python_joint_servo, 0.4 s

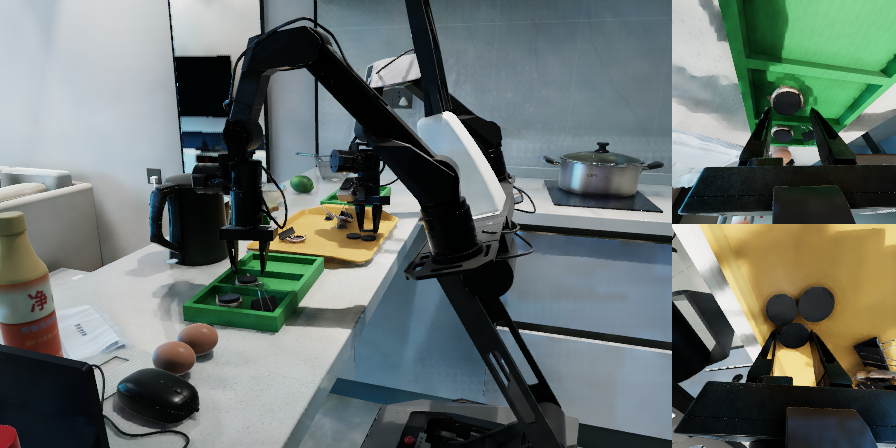R joints 48 132 -71 12 -1 -26, 232 -19 25, -9 19 -98, 95 -29 -14, 38. L joints 8 118 -64 19 7 81, 330 395 46, -4 12 -99, -96 -28 1, 46. Camera -152 1132 389, 37 -89 -28, -92 -38 0
right.servo_j([0.843, 2.302, -1.238, 0.201, -0.023, -0.460])
right.gripper.move(0.038)
left.servo_j([0.134, 2.061, -1.112, 0.332, 0.116, 1.407])
left.gripper.move(0.046)

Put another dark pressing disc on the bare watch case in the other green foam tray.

right.servo_j([0.856, 2.239, -1.249, 0.261, -0.026, -0.449])
right.gripper.move(0.028)
left.servo_j([0.135, 2.001, -1.146, 0.411, 0.113, 1.410])
